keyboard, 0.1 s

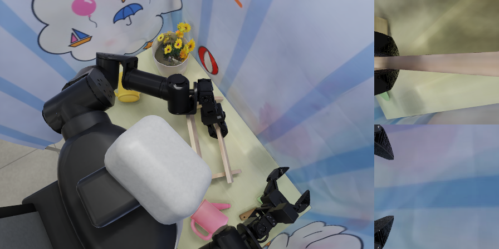R 391 831 17, 75 29 59, 61 2 -79, 92. L 137 943 186, 32 84 -43, 95 -27 17, 16. Camera 1047, 0 97 24, 100 0 0

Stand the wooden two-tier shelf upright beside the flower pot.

L> a1 r8 s1 x16
